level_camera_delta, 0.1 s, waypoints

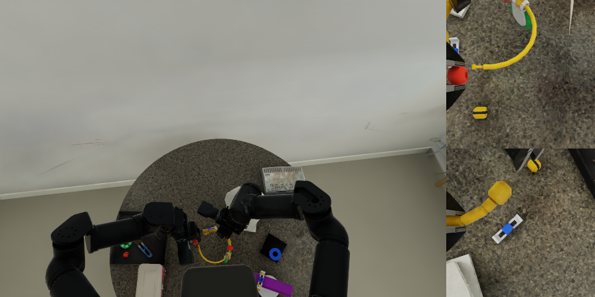R 7 1283 317, -18 98 2, 45 6 89, 12. L -104 1271 286, 22 97 -5, -96 21 -20, 21. Camera 1388, 1 88 48, 100 -1 0

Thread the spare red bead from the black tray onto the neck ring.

R501500500500500500488 L507500503500500500496
